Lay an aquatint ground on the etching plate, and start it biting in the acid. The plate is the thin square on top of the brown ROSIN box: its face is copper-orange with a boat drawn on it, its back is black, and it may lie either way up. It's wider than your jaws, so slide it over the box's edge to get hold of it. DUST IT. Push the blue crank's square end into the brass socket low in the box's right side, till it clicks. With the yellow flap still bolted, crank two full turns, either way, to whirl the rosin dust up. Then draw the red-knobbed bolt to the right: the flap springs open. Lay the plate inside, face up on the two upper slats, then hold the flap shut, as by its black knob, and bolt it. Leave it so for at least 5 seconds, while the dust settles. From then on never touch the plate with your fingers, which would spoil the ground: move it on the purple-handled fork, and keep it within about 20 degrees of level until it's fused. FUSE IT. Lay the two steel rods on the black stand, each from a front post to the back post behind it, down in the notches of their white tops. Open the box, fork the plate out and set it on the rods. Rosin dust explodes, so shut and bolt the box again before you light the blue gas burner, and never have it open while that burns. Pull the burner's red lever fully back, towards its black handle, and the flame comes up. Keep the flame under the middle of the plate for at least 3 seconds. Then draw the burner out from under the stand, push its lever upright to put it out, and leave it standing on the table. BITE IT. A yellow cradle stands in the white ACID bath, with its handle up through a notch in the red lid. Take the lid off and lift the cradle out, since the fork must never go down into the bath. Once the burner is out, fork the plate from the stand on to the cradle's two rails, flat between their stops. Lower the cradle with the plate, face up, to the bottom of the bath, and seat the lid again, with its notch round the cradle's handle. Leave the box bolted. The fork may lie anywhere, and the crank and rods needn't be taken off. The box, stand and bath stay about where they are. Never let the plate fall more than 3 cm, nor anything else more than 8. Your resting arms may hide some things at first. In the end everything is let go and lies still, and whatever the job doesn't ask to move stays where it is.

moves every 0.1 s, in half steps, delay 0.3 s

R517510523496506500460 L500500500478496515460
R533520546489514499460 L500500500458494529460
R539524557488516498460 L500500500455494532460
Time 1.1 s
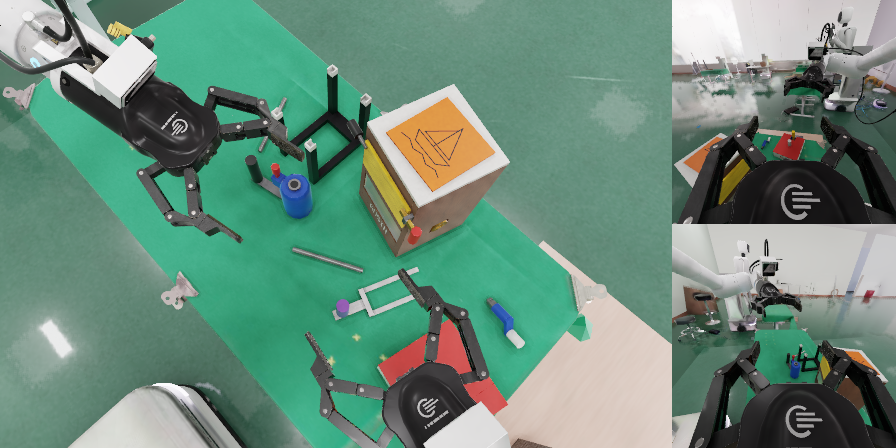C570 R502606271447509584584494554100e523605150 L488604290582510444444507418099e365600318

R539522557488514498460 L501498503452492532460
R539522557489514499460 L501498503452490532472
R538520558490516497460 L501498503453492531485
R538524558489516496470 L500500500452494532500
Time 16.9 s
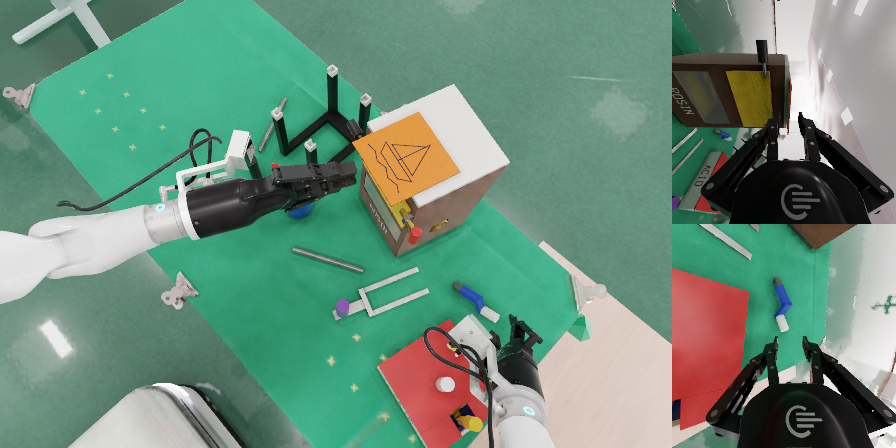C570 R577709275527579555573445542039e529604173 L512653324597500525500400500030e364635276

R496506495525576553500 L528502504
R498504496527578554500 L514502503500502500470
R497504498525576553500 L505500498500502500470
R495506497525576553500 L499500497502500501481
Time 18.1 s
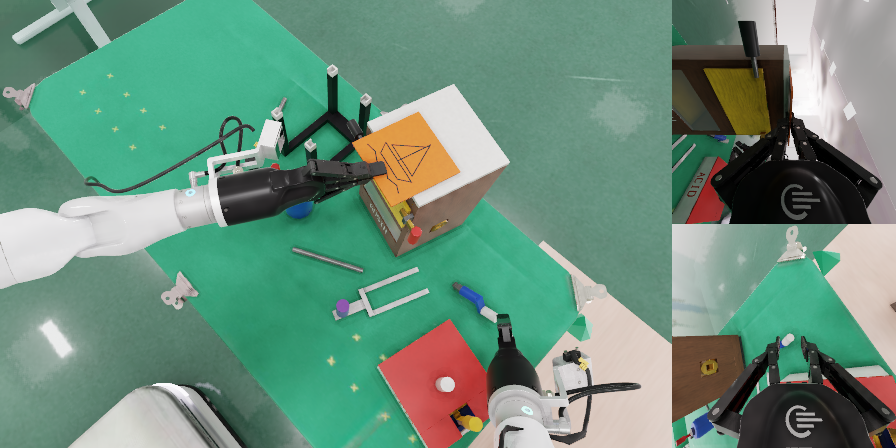C570 R576710275529579554502556417037e520618176 L520652326597500523501400499003e370635282

R468494540493520517500e484504581
R474500526492516514500e480506572
R480500519498510508500
R485500514499508506500
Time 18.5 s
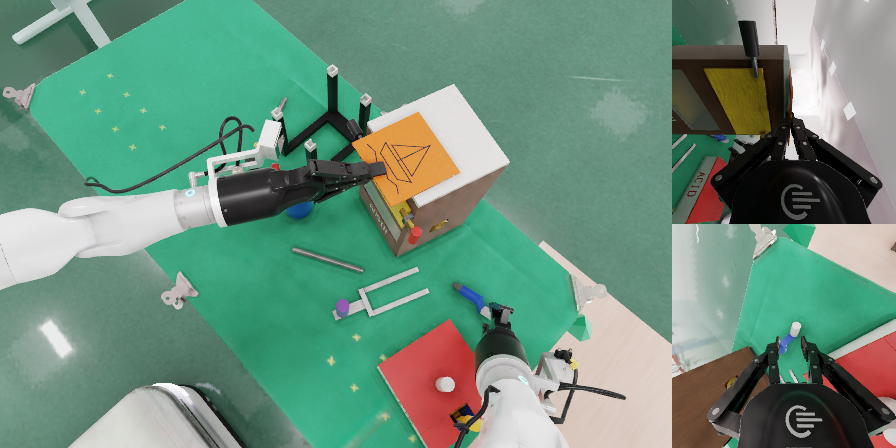C570 R570710281526586544475551418037e519619187 L519653326597500523501400499003e370635282

R489502507496510507500
R486498513496508507500e485498542
R488498514497506505500e484500541
R487502511498508508500
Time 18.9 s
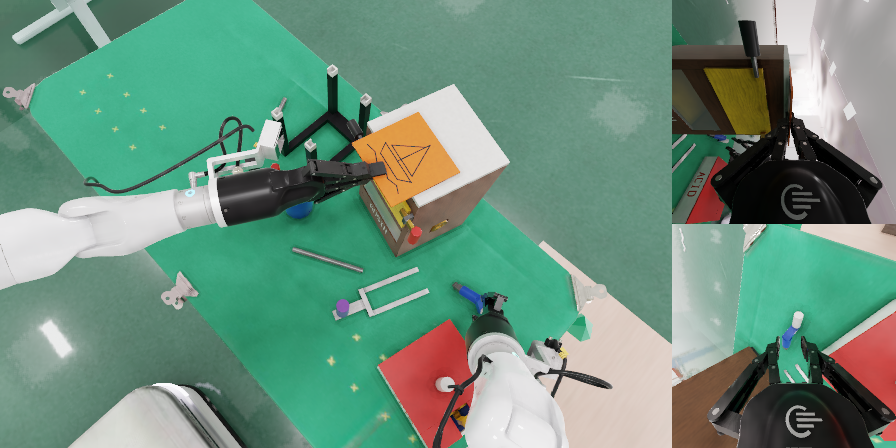C570 R566710284524588541465547419037e516619197 L519653326597500523501400499003e370635282

R487500511498508508500
R491498511497508505500
R493498508e488498525
Re490502513
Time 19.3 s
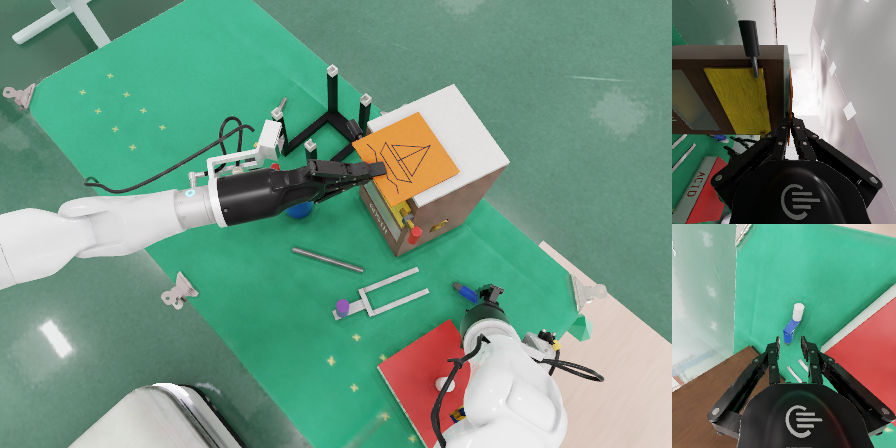C570 R564710286522590538459544420037e514618203 L519653326597500523501400499003e370635282

R499502497
R498504496
R499504497
R499502497
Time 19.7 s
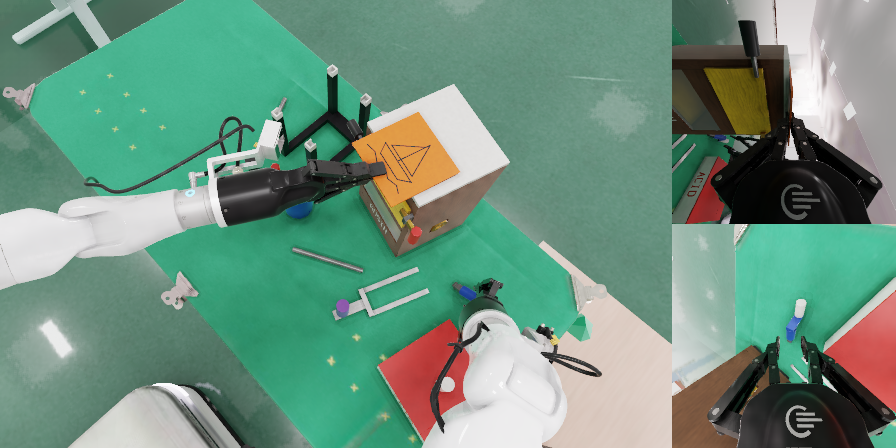C570 R564710288522590537457543421037e513617206 L519653326597500523501400499003e370635282

hold
hold
hold
hold
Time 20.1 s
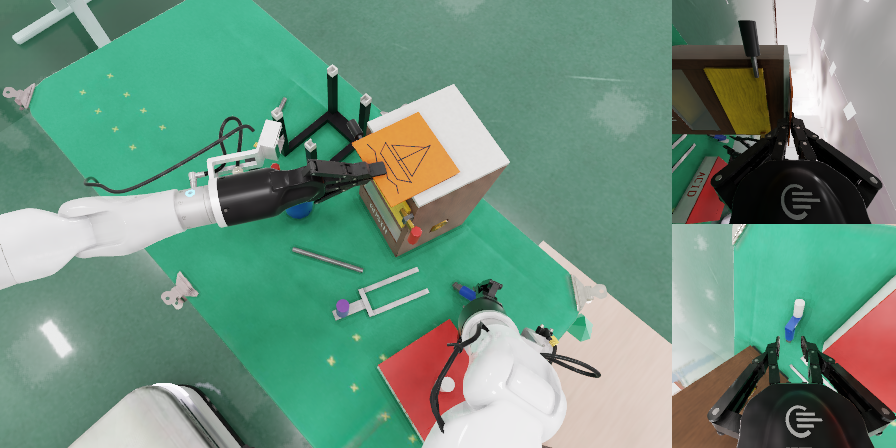C570 R563710287522590537457543421037e513618205 L519653326597500523501400499003e370635282

R502514504511490501500
R503526506524478502500
R511546501519484504500
R513556510511492504500
R508536527508498502500
R506520526505502503500
R502508517502500501463
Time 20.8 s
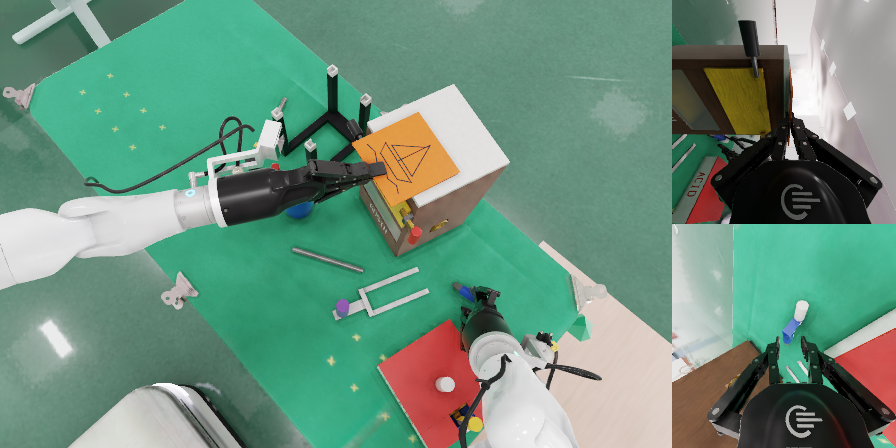C570 R564719289515586549468551420037e514619201 L519653326597500523501400499003e370635282

R502498508502502501463
R502498505501500498475
R500500500500500500480
R500500500500500500480
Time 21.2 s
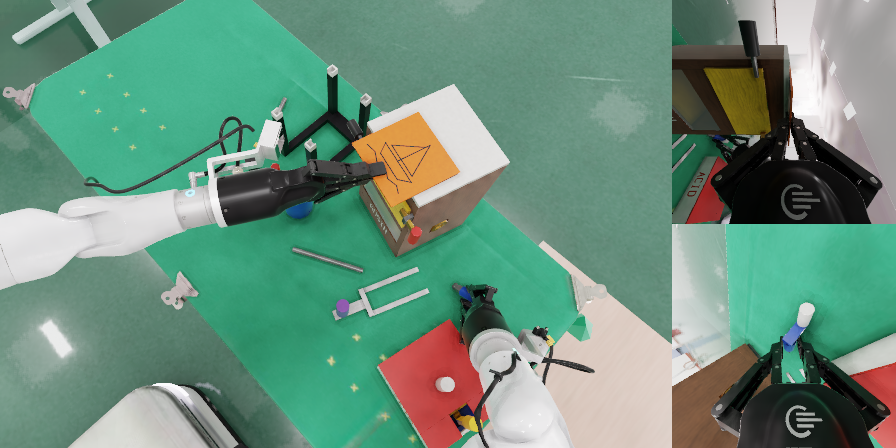C570 R565721293514585551467553422020e515617205 L519653326597500523501400499003e370635282

R500500500500500500480
R500472504503502502490 L491496495
R497444505507504504490 L483492490
R495446509514510508490 L460492482499502497497
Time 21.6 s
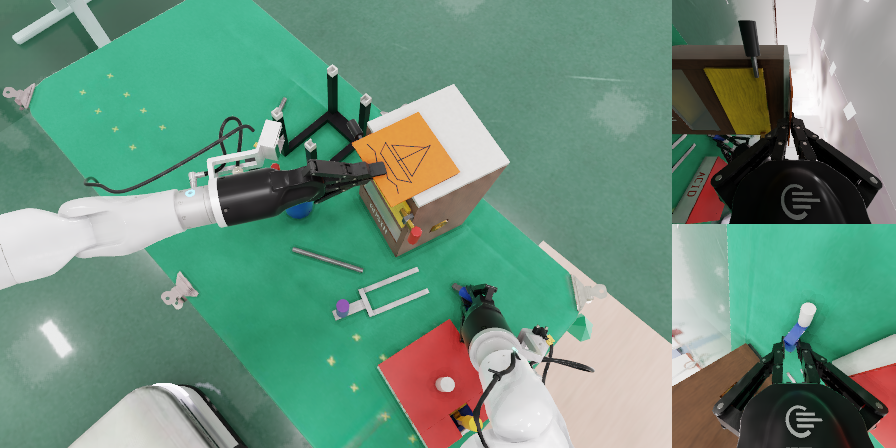C570 R565721293514585551467553422020e515617203 L519653326597500523501400499003e369635282

R489464507519516515490e504518447 L440492475
R487486502514510512490e507508460 L457492483500500496497
R495486504515510511490 L457490483501502494497
R491480516522514515490 L444490477501502494497
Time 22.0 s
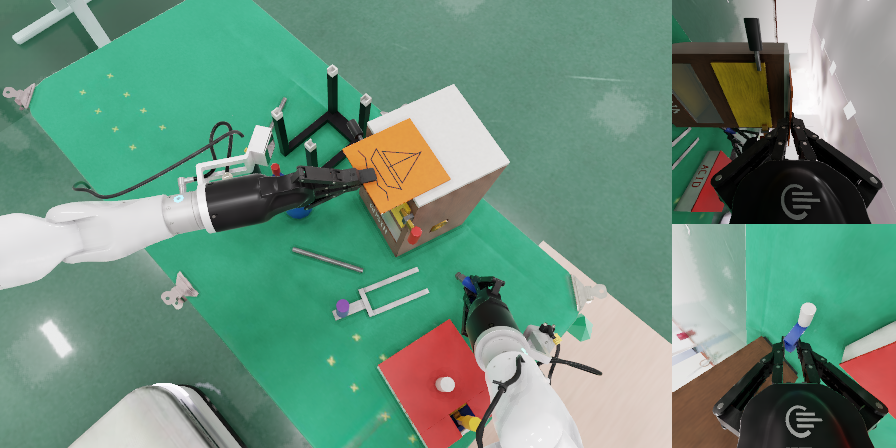C570 R563711296512580559457558430020e515620198 L512653322597500522501400499003e364634279

R492488509515512511490 L459490484
R492488507515512511490 L459486484500500496497
R491480516520514514490 L450484479499502493497
R493488508516512512490 L458486481499502493497
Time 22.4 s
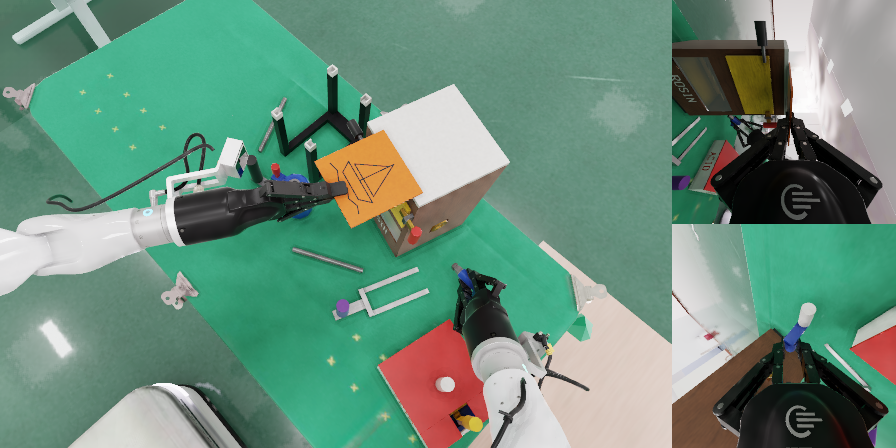C570 R561708298511574566448561440020e514623192 L503653317598498521499400498003e357632275

R489486512518512513490 L481486496
R487478518522516515490e483520472 L495484504
R490486513515512511490e489512478 L500484504
R491496511506504506490 L500486504
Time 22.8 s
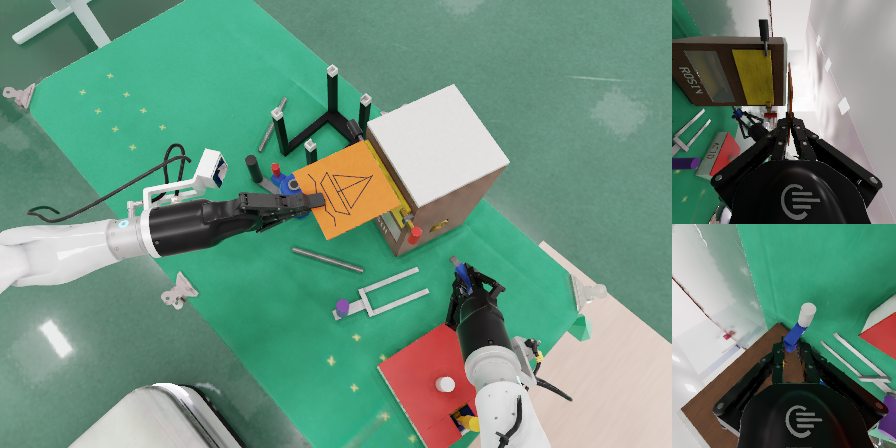C570 R559704301511566575438563454020e511627188 L496653313598497520497400498003e352631272

R494496515505502503490 L500484504
R492496518 L500484504
R491498516502502504490 L501488503
R493498512502504504490 L502492501
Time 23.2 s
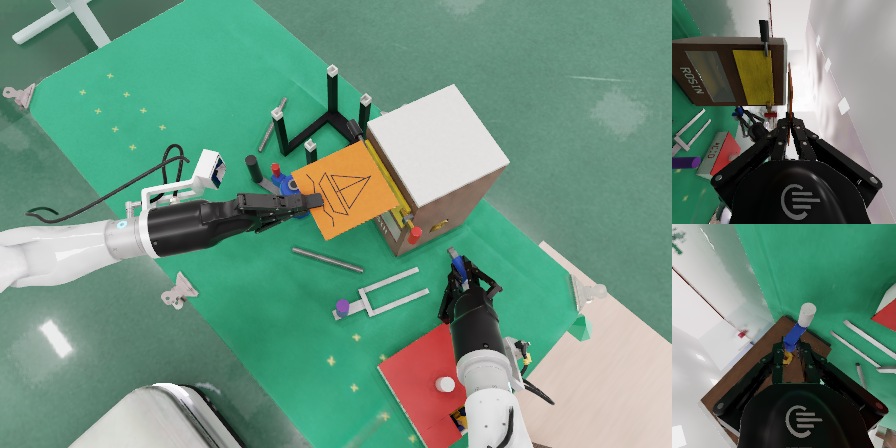C570 R557702305512560579432563462020e508629186 L496653314598496521496400498003e352630272

R495496513 L501494503
R492498514502502501490 L501496503
R493498512
R494500506e506498494
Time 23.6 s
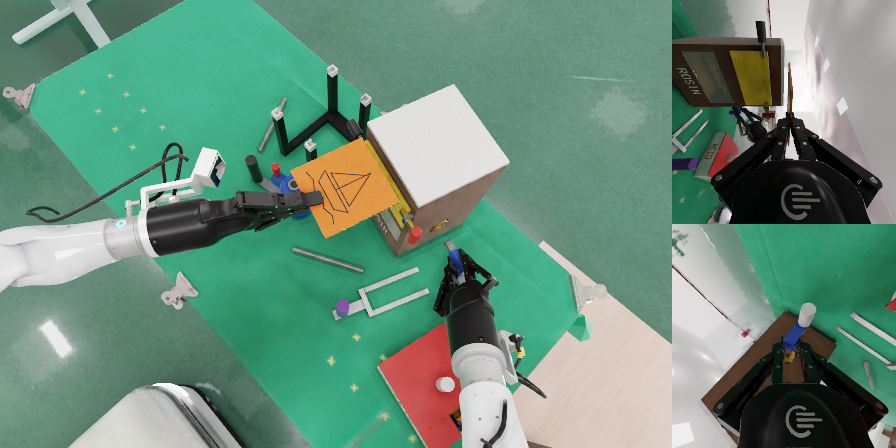C570 R555701307512559580430562464020e507629187 L496651314598495521496400498003e352630272

Re507496492
R505498498
R504496500
hold
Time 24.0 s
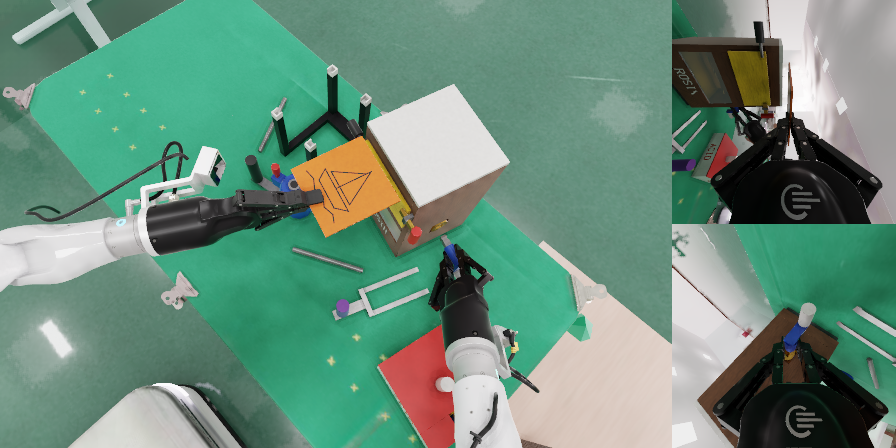C570 R554701309512559580430562465020e507630187 L496651314598495521495400498003e352630272

hold
hold
hold
R500500504
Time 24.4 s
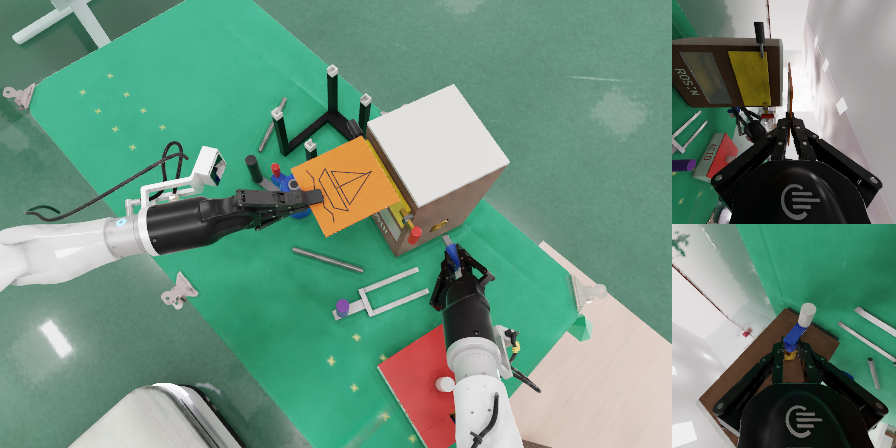C570 R554701309512559580430562465020e508629187 L496651314598495521495400498003e352630272

R497498510
R495496513501500503490
R494496515
R494496515
R494496515
R494498515
R494498515e508492507
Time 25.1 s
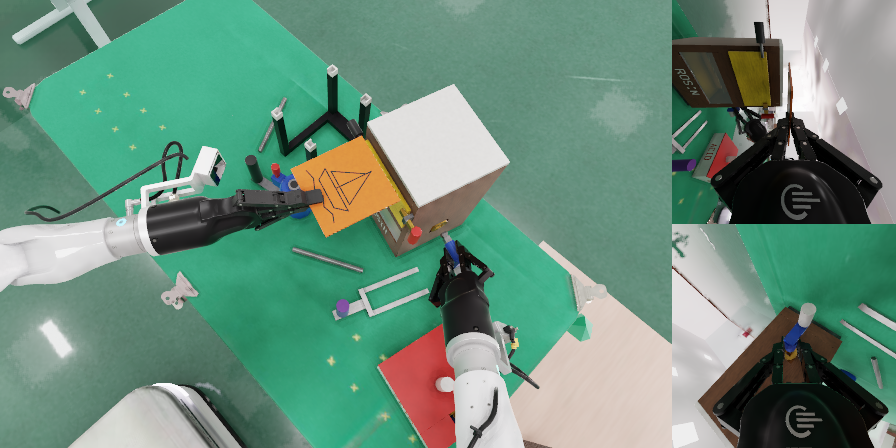C570 R554700311512559580429561465020e508629188 L496651314598495521495400498003e352630272

R492500514e508492507
R496498511
R496500511
R491500516
